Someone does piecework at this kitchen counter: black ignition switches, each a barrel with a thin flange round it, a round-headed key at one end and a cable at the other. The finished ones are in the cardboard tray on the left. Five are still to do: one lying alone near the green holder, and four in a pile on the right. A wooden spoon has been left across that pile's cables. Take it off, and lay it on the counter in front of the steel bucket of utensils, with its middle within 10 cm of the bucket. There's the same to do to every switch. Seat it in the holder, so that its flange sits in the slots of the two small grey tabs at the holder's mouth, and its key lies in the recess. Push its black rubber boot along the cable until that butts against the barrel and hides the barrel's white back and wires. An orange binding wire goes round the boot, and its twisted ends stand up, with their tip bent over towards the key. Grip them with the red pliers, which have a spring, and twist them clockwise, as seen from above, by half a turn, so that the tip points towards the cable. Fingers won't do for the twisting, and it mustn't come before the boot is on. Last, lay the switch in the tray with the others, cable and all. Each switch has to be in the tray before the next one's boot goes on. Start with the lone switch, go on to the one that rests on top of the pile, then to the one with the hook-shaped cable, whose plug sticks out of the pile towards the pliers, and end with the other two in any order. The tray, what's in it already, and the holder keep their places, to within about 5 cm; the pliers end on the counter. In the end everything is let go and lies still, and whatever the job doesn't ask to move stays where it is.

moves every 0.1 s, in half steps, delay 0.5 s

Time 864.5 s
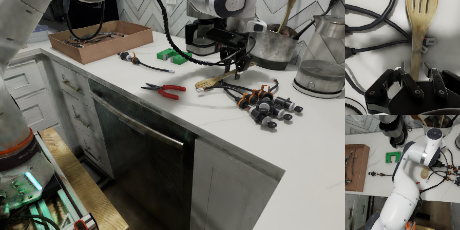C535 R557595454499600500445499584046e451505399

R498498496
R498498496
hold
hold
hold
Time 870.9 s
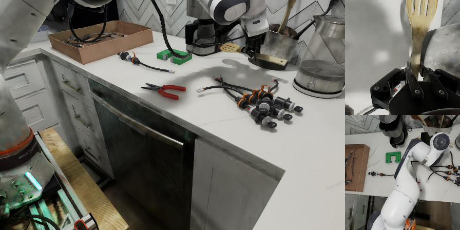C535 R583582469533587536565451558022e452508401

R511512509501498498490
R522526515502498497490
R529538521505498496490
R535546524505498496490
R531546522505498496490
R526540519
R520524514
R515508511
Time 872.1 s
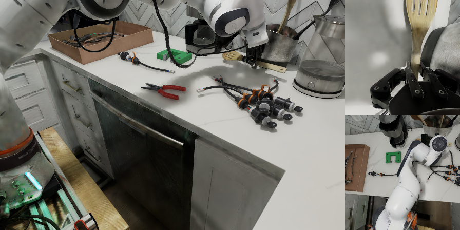C535 R587592472535586536564450558022e456516403

R501500503502500501514
R499502502500500500512
R497502501499500502512
hold
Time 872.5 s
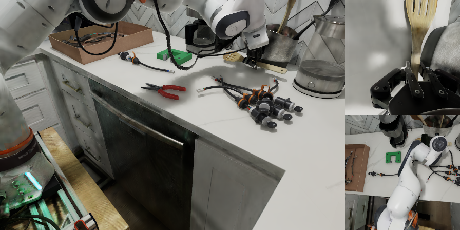C535 R588591473536586537564449558022e457518403

R488478489
R478456478
R452424466
R427398454495500504500
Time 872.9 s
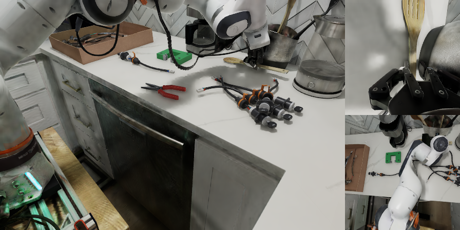C535 R589591473536585538563448557034e457519403

R399414464491498508500
R376440476486498513500
R364472485482500515500
R389494481485502514500
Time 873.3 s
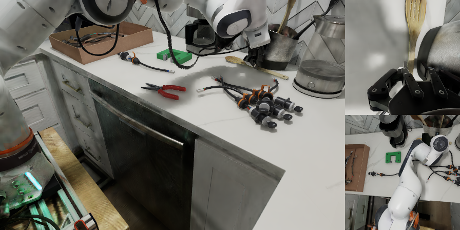C535 R589588473536585539563447557034e456515402

R393502481485506514500
R393502478483506513500
R386498482482506515500
R405496481486506513500
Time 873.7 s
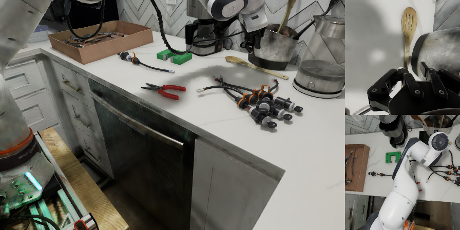C535 R578575473533586538562449560034e449504401

R401492483486506513500
R398494481484508512500
R388494483483508513500
R407494482485508510500
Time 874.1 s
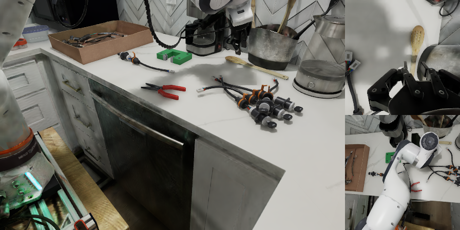C535 R564576477528590533564457564034e442496402

R404492483485506510500
R401492481485506510500
R391494482484508512500
R411494479487508511500
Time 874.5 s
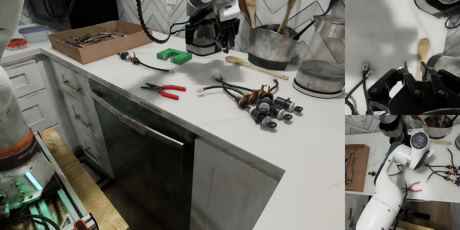C535 R553575479523593528566464566034e436491402

R408492480487508511500
R405492481485506510500
R394494484484506512500
R414494481486506508500
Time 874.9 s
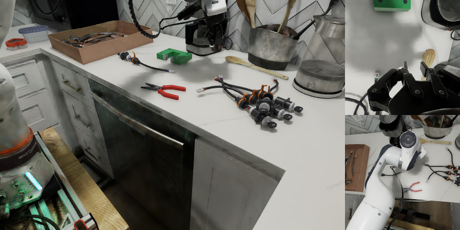C535 R542575482519595524567469568034e432488402

R411494482486508508500
R407494482485508510500
R396492485484508512500
R416492482486506508500
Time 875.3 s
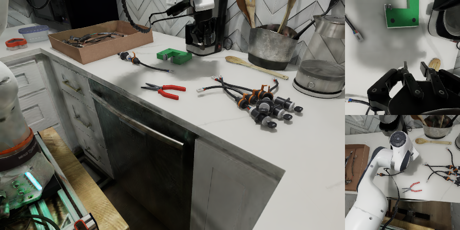C535 R529574485514597519568477570034e427485402

R415492484487506507500
R410494484487506507500
R398496486486508508500
R415496484487506507500
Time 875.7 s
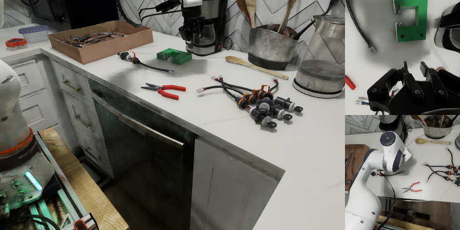C535 R519574487509599514569483571034e423483402

R412496485488506505500
R409498486488506505500
R398500489488506505500
R418500483491506504500
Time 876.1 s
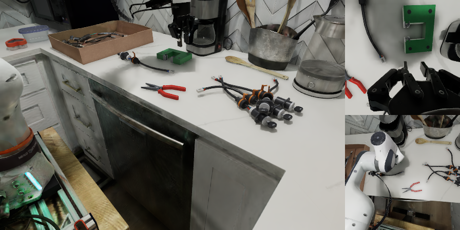C535 R508573490505599510569489571034e420481402

R417502485492506502500
R413504483492508502500
R402506486492508502500
R419502482493506501500
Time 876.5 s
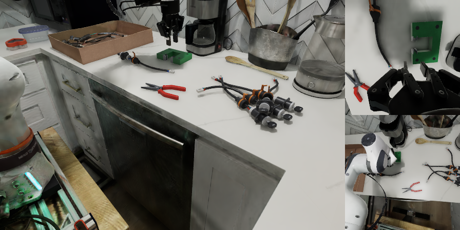C535 R496573493502600506569494572034e417480402

R418504483493506501510
R416506482494506499510
R405510485494506499507
R423508482495506497500
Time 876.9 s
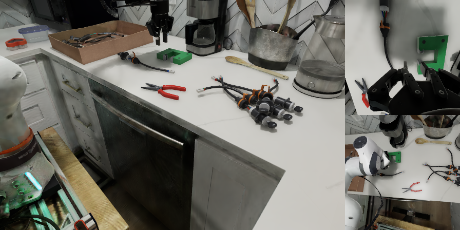C535 R484574496500600504569497572034e414479401

R426508484498506496500
R434508483498508496500
R438508483498508496500
R444508485498506495500
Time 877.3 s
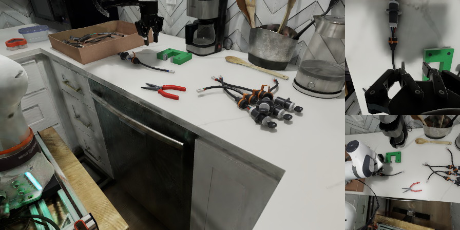C535 R471576499498600502569500572044e410477400

R453506485500506496500
R461506483500506496500
R468504480500506496500
R472502480500506496500
